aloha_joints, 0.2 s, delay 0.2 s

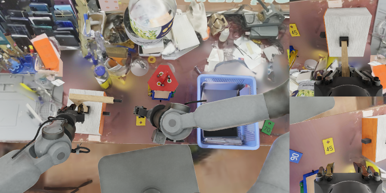R joints 28 48 -89 123 -20 -26 -46, 392 -14 143, 36 28 -89, 31 86 40, 53. L joints -35 -18 90 -130 71 -21 44, 442 210 217, 56 -15 -82, 27 96 0, 18. Camera 177 11 1228, 24 -4 -97, -18 -98 0
[-0.602, -0.313, 1.571, -2.261, 1.239, -0.365, 0.775, 0.20, 0.484, 0.842, -1.554, 2.149, -0.354, -0.460, -0.809, 0.59]

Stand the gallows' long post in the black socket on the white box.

[-0.599, -0.314, 1.573, -2.260, 1.240, -0.357, 0.778, 0.44, 0.466, 0.996, -1.594, 2.060, -0.381, -0.488, -0.902, 0.60]
